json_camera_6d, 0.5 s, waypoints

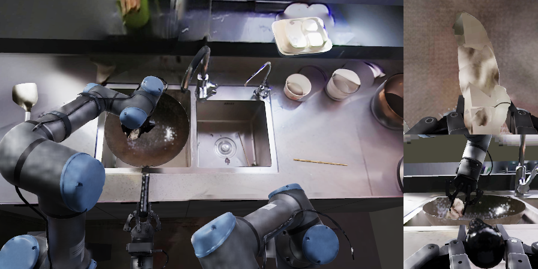R -212 259 1104, -3 -94 35, 100 0 8, 36. L -285 0 1259, -39 54 75, 89 1 46, 42. Camera 1396, 8 -36 -93
{"right": {"position": [-0.212, 0.259, 1.104], "rotation": [0.079, -0.353, -0.932, 0.996, -0.002, 0.085], "gripper": 0.036}, "left": {"position": [-0.285, 0.000, 1.259], "rotation": [-0.243, -0.841, 0.484, 0.889, 0.007, 0.458], "gripper": 0.042}}

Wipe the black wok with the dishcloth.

{"right": {"position": [-0.212, 0.259, 1.104], "rotation": [0.079, -0.353, -0.932, 0.996, -0.001, 0.085], "gripper": 0.000}, "left": {"position": [-0.272, -0.018, 1.275], "rotation": [-0.137, -0.900, 0.413, 0.925, 0.032, 0.378], "gripper": 0.002}}
